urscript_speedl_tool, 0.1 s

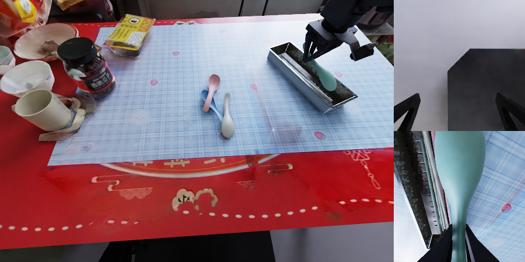R 312 322 424, -7 99 8, -91 -3 -42, 14. L -247 805 -4, 0 94 35, 100 0 1, 99. Base. Camera 422, -1 86 50, 100 1 0

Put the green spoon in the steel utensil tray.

speedl(in_tool([0.050, -0.133, 0.056, -0.11, -0.02, 0.30]), a=5) # right
rq_move(232) # right
speedl(in_tool([0.000, 0.000, 0.000, 0.00, 0.00, 0.00]), a=5) # left
rq_move(2) # left
set_base([0.000, 0.000, 0.00])
